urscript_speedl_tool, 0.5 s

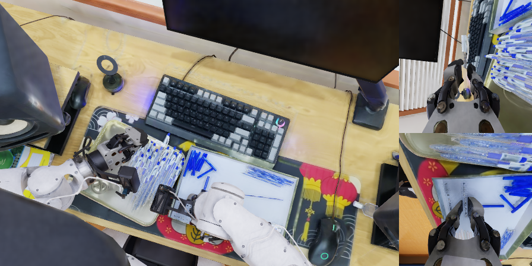R -14 944 55, -26 96 9, 32 0 95, 10. L -146 849 225, 80 23 56, 4 91 -42, 8. Camera 958, 0 96 27, 100 0 0

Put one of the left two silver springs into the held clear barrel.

speedl(in_tool([-0.004, 0.040, 0.002, 0.00, 0.00, 0.00]), a=5) # right
rq_move(233) # right
speedl(in_tool([0.000, 0.000, 0.000, 0.00, 0.00, 0.00]), a=5) # left
rq_move(255) # left
